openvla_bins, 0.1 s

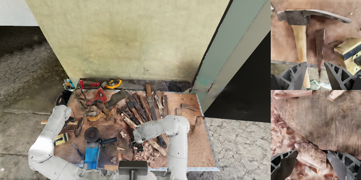R 2 475 1120, -19 71 68, -54 -65 53, 58. L -577 283 1134, -30 53 80, -3 83 -56, 32. Camera 1174, 1 -64 -77

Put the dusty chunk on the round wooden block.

128 128 128 128 128 128 149 128 128 128 128 128 128 108
